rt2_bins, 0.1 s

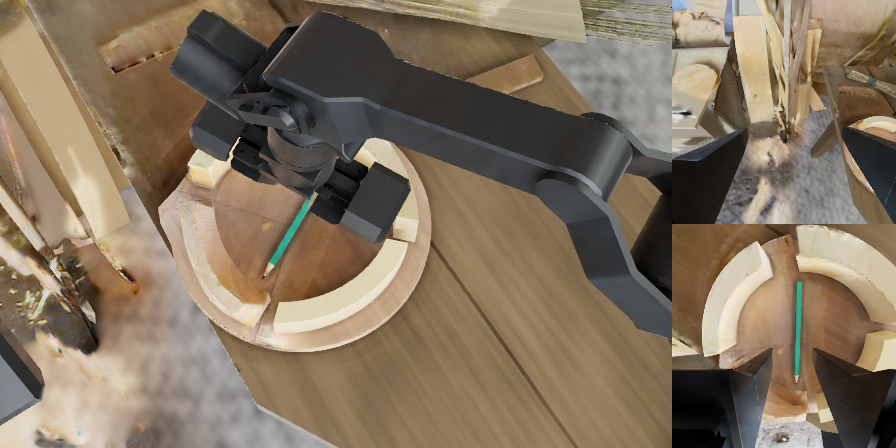R 421 -67 87, 18 -1 -98, -86 -49 -15, 36. L 356 258 306, 80 1 -61, 2 -100 2, 86. Camera 114 81 789, 34 -21 -92, -53 -85 0

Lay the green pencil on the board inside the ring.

0 128 128 129 128 128 128 149 128 128 128 128 128 128 1
